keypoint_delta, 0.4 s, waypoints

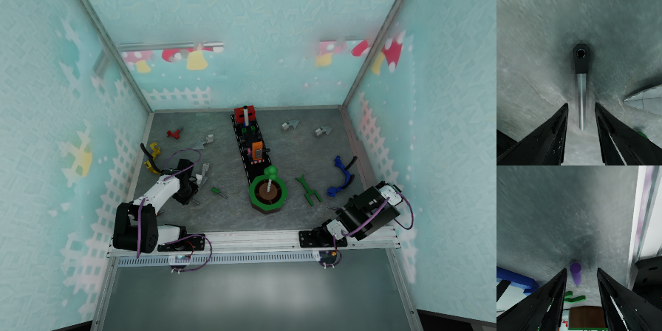R 428 928 264, -24 97 7, -31 -1 -95, 42. L -288 930 338, -7 100 5, 54 -1 84, 36. Camera 953, -1 88 48, 100 1 0

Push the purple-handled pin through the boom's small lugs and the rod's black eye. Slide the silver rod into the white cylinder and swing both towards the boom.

R501508506502499496505500505 L498506503497501496502501504
